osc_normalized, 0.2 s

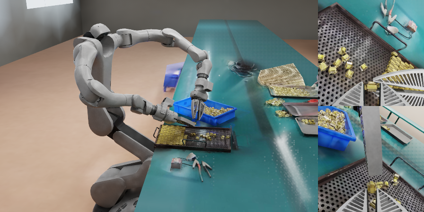R 545 13 74, 77 48 -43, 64 -62 45, 11. L 560 49 107, 4 -68 -73, -70 -54 46, 23. Camera 949 -1673 815, -32 88 -34, 94 34 0

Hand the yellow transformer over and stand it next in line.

[0.001, -0.002, 0.003, 0.000, 0.000, 0.000, 0.91, -0.002, 0.003, 0.000, 0.000, 0.000, 0.000, 0.61]
